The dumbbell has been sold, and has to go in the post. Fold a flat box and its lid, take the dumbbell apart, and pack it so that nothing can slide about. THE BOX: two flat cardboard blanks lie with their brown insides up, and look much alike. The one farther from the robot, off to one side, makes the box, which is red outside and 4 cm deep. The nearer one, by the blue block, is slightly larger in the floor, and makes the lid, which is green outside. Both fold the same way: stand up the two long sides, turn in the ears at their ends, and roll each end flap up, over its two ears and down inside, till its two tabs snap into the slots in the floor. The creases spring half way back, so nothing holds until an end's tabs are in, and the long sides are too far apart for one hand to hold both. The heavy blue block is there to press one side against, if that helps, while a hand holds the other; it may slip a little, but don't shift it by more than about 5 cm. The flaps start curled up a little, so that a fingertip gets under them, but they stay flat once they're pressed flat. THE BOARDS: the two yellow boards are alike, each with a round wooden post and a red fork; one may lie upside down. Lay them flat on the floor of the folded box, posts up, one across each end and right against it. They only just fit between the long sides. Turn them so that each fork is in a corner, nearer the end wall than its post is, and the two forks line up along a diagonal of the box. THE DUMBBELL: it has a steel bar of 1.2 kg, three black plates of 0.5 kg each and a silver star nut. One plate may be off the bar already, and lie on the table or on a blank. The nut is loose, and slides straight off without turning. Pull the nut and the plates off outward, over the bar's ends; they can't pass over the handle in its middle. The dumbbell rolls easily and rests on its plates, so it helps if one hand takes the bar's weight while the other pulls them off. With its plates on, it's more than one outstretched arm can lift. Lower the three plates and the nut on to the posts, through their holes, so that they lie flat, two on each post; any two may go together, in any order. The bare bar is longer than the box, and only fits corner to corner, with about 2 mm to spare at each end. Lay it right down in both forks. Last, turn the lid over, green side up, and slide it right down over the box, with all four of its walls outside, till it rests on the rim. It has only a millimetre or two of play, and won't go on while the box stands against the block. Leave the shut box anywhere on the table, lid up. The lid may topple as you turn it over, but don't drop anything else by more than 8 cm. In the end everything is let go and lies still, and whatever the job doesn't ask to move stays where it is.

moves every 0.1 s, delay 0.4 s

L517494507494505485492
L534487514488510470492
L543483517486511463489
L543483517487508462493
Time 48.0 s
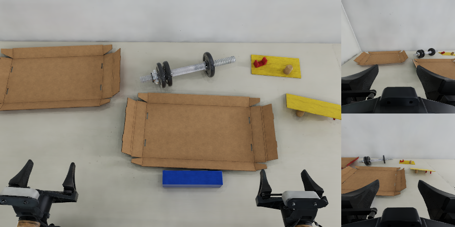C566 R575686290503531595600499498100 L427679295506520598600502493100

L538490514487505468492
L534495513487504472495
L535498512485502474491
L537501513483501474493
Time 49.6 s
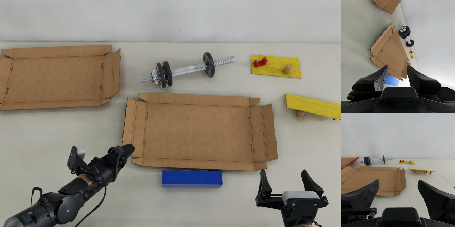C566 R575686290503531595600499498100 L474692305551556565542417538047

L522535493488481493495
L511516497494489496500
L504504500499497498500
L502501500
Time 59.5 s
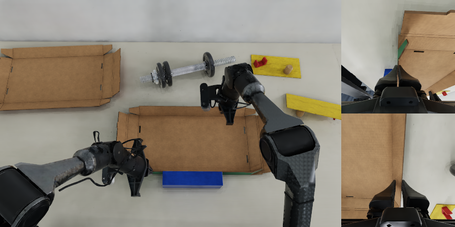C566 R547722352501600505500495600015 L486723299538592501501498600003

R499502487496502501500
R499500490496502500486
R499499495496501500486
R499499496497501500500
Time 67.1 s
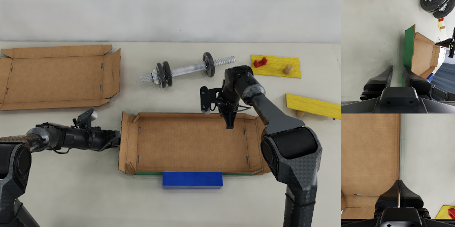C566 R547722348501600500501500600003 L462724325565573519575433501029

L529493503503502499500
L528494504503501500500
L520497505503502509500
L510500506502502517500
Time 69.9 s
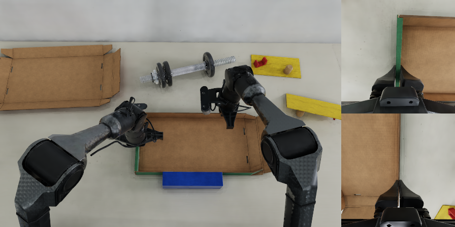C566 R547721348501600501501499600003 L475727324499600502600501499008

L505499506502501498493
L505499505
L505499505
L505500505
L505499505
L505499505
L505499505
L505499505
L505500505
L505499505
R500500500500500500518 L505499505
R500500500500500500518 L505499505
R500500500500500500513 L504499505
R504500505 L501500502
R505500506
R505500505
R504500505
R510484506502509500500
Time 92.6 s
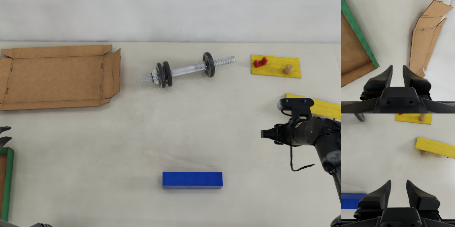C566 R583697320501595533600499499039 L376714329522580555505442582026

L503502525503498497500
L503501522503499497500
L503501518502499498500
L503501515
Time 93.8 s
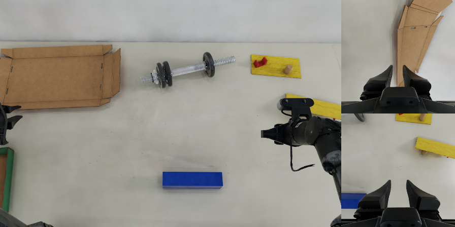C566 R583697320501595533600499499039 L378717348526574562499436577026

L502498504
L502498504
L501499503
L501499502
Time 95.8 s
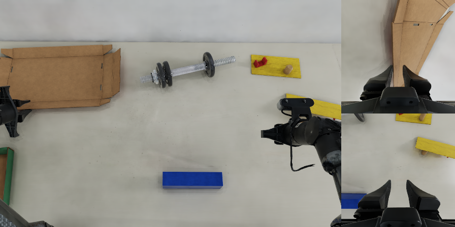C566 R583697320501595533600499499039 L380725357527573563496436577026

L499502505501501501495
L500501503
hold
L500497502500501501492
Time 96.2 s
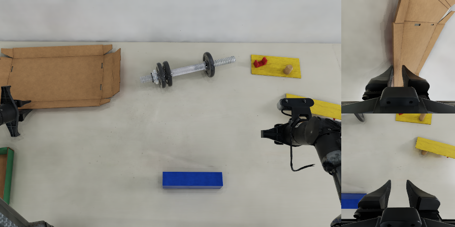C566 R583697320501595533600499499039 L380726358527573563496436577020

L500495503500501501492
L500492502500501500488
L501491500500501500491
L501493498
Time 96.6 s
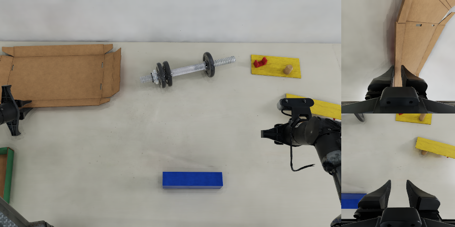C566 R583697320501595533600499499039 L380727359527573563495436576015

L501498496
L501497496
L501497497
L501497497
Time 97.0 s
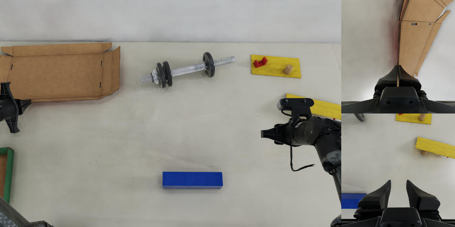C566 R583697320501595533600499499039 L380725361527572564496435576003

L501497497
L501497497
L501498497
L501499498
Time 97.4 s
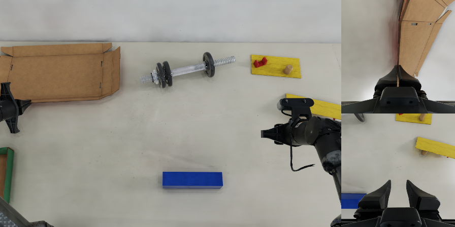C566 R583697320501595533600499499039 L380725361527573563496435576003

hold
hold
hold
hold
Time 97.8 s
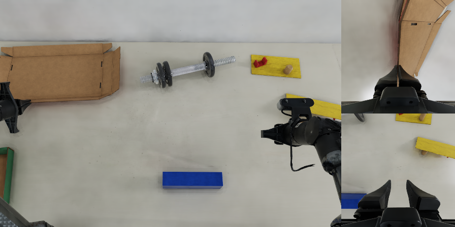C566 R583697320501595533600499499039 L380724360527573563496435576003

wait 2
L500491500496500500499
L500481500491500500499
L492478488490503500499
L485479477491507500499
L483486466493511501499
L480490460493512501499
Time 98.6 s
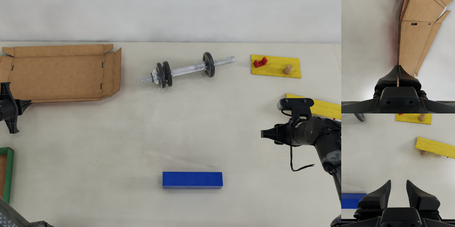C566 R583697320501595533600499499039 L380723360528574561497437578003

L485494458494513501499
L491496457494514502499
L505498459493513502499
L516499461492511503499
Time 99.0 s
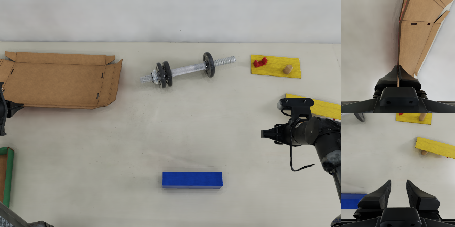C566 R583697320501595533600499499039 L378717351534580550505445584003

L528501467491507502499
L535501473491505502499
L541502480491502502499
L542502484491500503499
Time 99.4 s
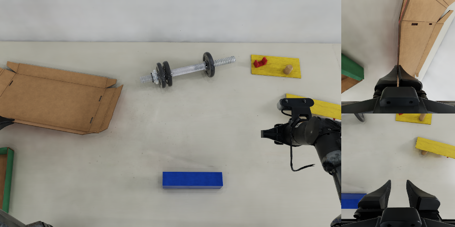C566 R583697320501595533600499499039 L375715337539584539518452586003

L542502487491498503499
L541502489491496503499
L542502490491495503499
L542502491491495503499
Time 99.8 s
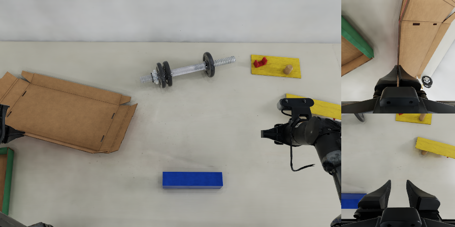C566 R583697320501595533600499499039 L387715327540588528524461589003

L543502491492495503499
L543502491492495503499
L543502492492494502499
L543502492493494502499
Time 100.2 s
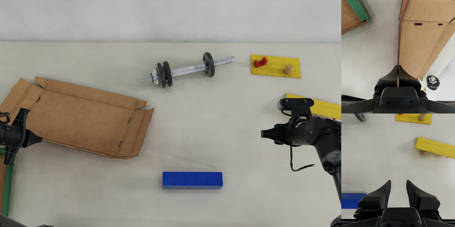C566 R583697320501595533600499499039 L402715322537591519523471593003

L543502493493493502499
L544501492494493502499
L544501493494493502499
L544501493494494501499
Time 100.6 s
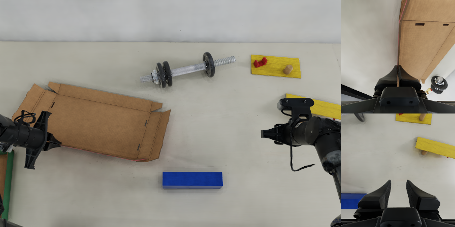C566 R583697320501595533600499499039 L417714318535593512520481596003

L544501493495494501499
L544501493496494501499
L545501493496494501499
L545501494496494501499
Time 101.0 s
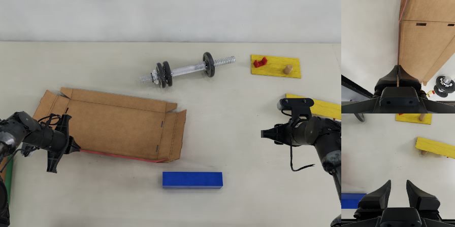C566 R583697320501595533600499499039 L432714314533594506515489598003

L544501494497494501499
L542501495498494501499
L539501497499495500499
L537501498501496500499
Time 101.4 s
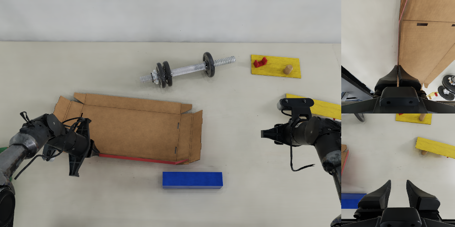C566 R583697320501595533600499499039 L447714310532595501511495599003

L535501500502496500499
L535501501502496500499
L534501501502496500499
L534501501502496500499
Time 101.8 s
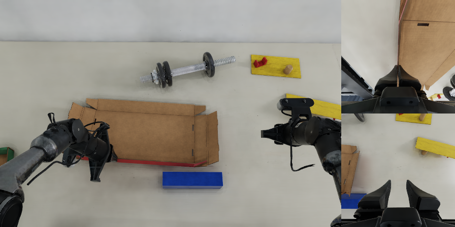C566 R583697320501595533600499499039 L461714306531595498507500600003

R482505509496483496500 L534502501502497500499
R463511519492467493500 L534502501502497499499
R450516525489455490500 L531503500502497499499
R447520523487451489500 L528504499502497499499
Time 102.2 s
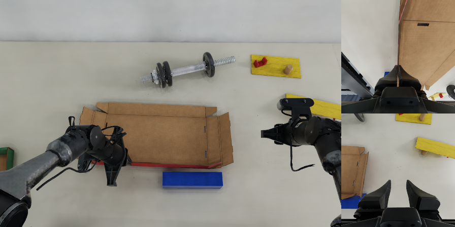C566 R583697320501595533600499499039 L471714303532595498504501600003

R447521522488451488506 L519506498
R448520522490452488506 L512508499
R449519522491453489505 L507513501
R449519522493454489500 L505517501
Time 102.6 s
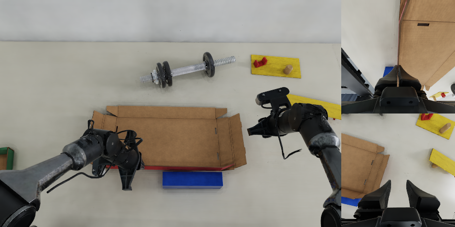C566 R572700328496596527595495532039 L481715301532595498502501600003

R450519522494455489500 L504520502
R450519522495456489500 L503521503
R450519522497457490500 L503516503
R451519522498458490500 L503510503
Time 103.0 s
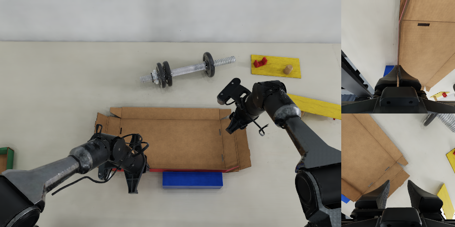C566 R553706338495599516564491576046 L484717299532595500502500600003

R469514513498472493500 L503505503
R487508503498485495500 L503504503
R500504496497495496500 L503504503
R505502496498498497500 L502503503
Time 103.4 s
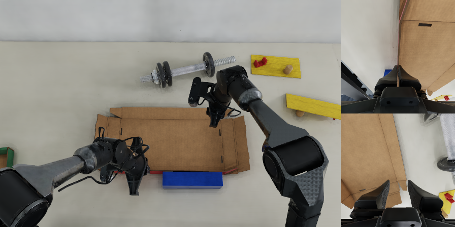C566 R537711347497599513526489596047 L484721299532595500502500600003

R505502496498499497500 L502501502
R504503496498499498500 L501501502
R504503496498499498500 L501501501
R502502497
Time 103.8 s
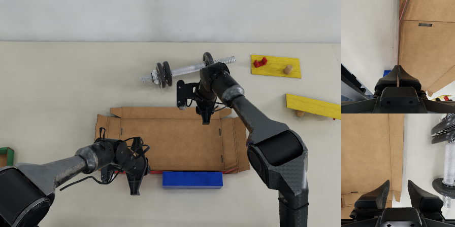C566 R528714351498599512502488599047 L484722299532595500501500600003

R502502498
R501501499
hold
hold
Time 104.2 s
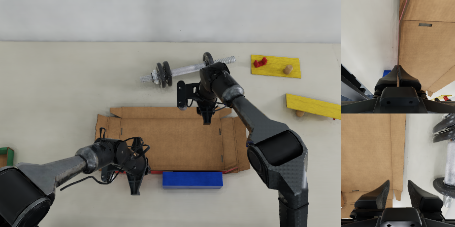C566 R529714351499599511501489599047 L484722299532595500501499600003

R499511500497500500500 L500499498
R498522500494500500500 L500497496
R497530500492500501500 L500498495
R497532501491501501500 L499500495
R498526501494502502500 L499500495
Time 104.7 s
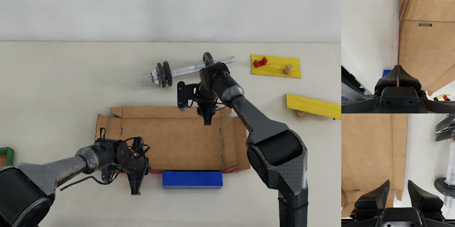C566 R529715350500599510500490599047 L485722300532595501500499600003

R499519502497502502500 L499500495
R499511501 L499500495
R499505502 L499500495
R499503500 L499500495
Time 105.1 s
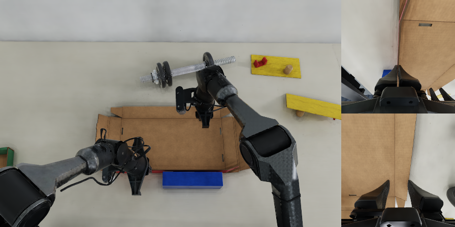C566 R529725350501600502499498600047 L485722300532595502500498600003

R499502497 L499500495
R499497495500501502495 L499500495
R499491494500501502495 L499500495
R499487493500501502486 L499500495
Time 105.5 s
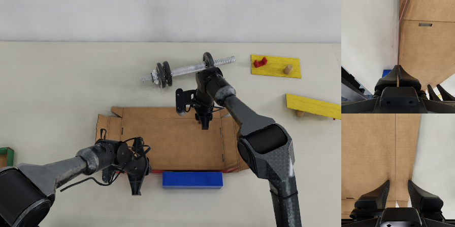C566 R529728349502600499500501600047 L485722300532595502500498600003

R498483493501501502489 L499500495
R498483491501501502480 L499500495
R497485489501501502485 L499500495
R497488491500501501492 L499500495
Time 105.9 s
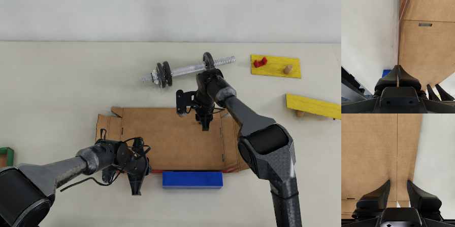C566 R530728348501600499500501600040 L485722300532595502500498600003

R496491492501502502495 L499500496
R496492492501502502495 L499500497
R496493492 L498500497
R496494497 L498500498
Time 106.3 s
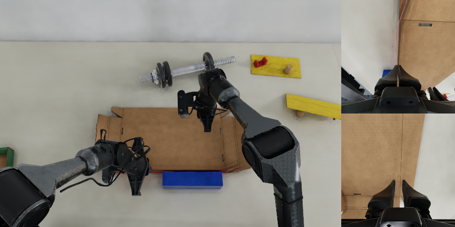C566 R530724346501600499500501600018 L485722299533595503500497600003

R495494500502501502500 L498500498
R495494502502501502500 L499500498
R495494502502501502500 L499500498
R495493505502501502487
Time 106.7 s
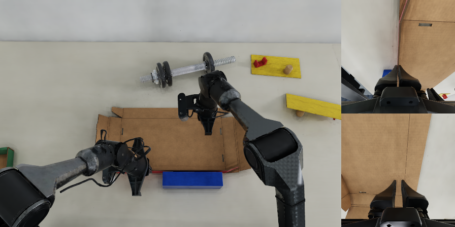C566 R531724342502600497500503600013 L485722299533595503500497600003

R496492507502501502487
R496494507
R497495505
R498497503
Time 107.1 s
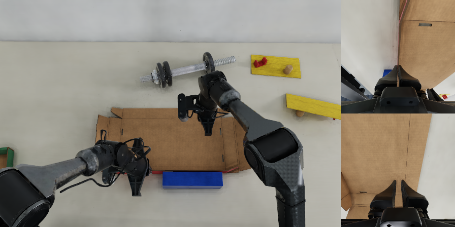C566 R531723342502600497500503600008 L485722299532595502500498600003

R498498502
R498498502
R498498502
hold
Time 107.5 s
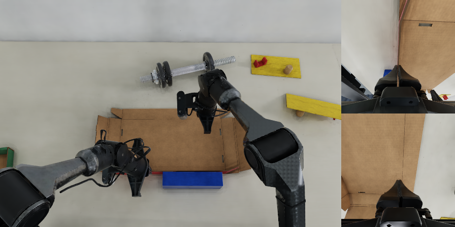C566 R530722344501600499500501600000 L485722299532595501500498600003

hold
hold
hold
hold
R501493502500500500514
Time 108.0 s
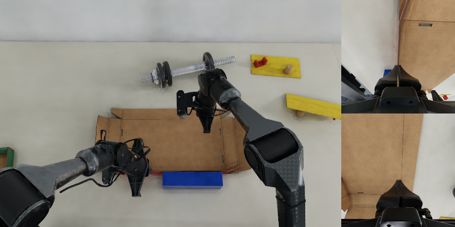C566 R529721344500600500500500600000 L485722299532595501500499600003

R501484505500500500512
R501485507500500500527
R502489508499500500520
R504495508499500499510
R505499508498501499521
R505502507498500499520
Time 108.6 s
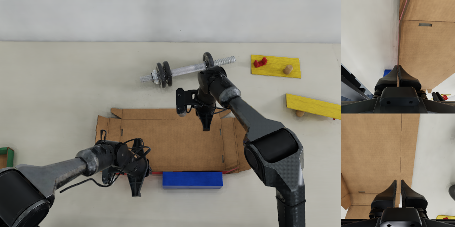C566 R528719346500600501500499600016 L485722299532595501500499600003

R506503507500500500510
R506503505
R505503503
R504503501
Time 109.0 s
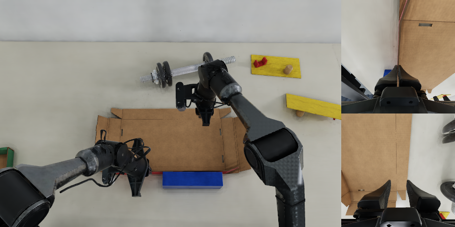C566 R528715348499600502501498600045 L485722299532595501500499600003

R504503500
R504503500
R504504500
R503503499
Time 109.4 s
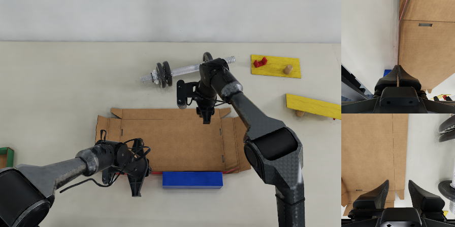C566 R529715350498600503501497600050 L485722299532595501500499600003

R502502499
hold
hold
R500510499
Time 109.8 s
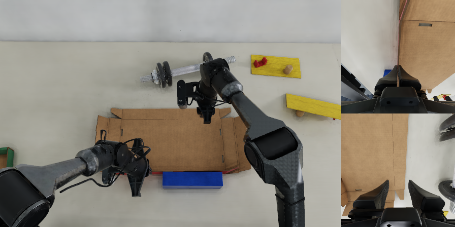C566 R529716350499600503501497600050 L485722299532595501500499600003

R500520499498500499500
R500528500
R499532501498501499500
R498527502
R498521503
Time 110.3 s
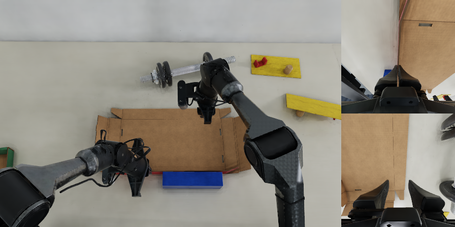C566 R529717350499600502501498600050 L485722299532595501500499600003

R498512504
R498506504
R498504501
R498503498
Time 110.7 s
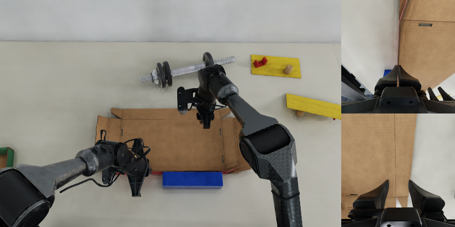C566 R530726349501600497501503600050 L485722299532595501500499600003

R498498496502500500492
R497491496502500500492
R497487494502500500484
R497484494502500501488
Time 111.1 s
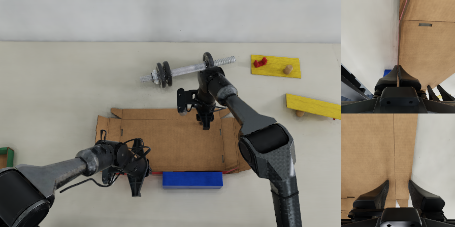C566 R530728349501600497501503600050 L485722299532595501500499600003

R497484491502500501480
R497485488502500500485
R496489487502500500489
R496492489502500500495
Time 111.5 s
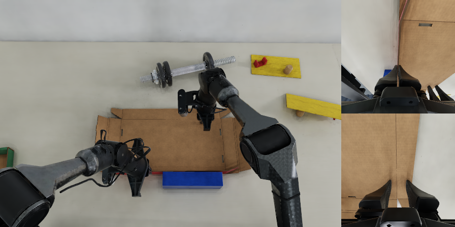C566 R530727348501600498501502600035 L485722299532595501500499600003

R496495493
R496496498
R496496500503500501500
R495496502503500501500
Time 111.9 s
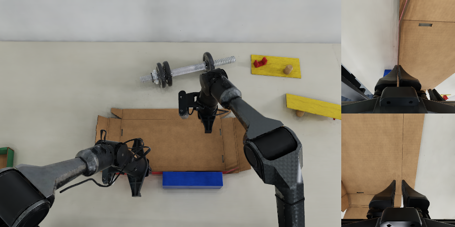C566 R531723344501600497501503600015 L485722299532595501500499600003

R495496503503500501500
R495494506504500501486
R495493508504500501486
R496493508503500501500
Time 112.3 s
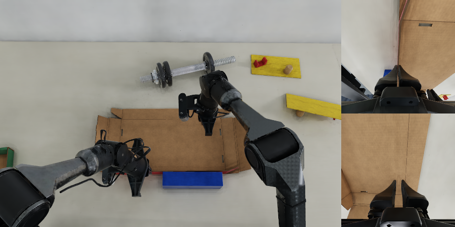C566 R531723342501600496501504600014 L485722299532595501500499600003

R496494507503500501500
R497496505
R497498503
R497498503
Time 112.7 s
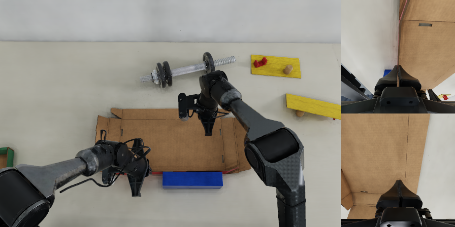C566 R531723342501600497501503600000 L485722299532595501500499600003

R497498503
R498498503
R498498502
R498498502
R499499501
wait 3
